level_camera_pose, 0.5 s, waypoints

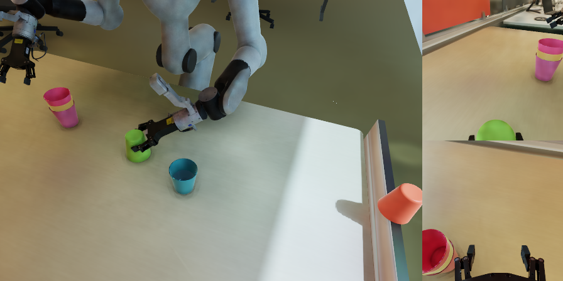R -590 462 686, -5 59 -81, -100 0 6, 69. L -196 554 532, -89 43 -18, -19 0 98, 63. Camera 619, 4 72 70, 100 -5 0
R353615422495559419400500506069 L451639383411543482481500598063

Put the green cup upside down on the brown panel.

L451624383411543482481500598053
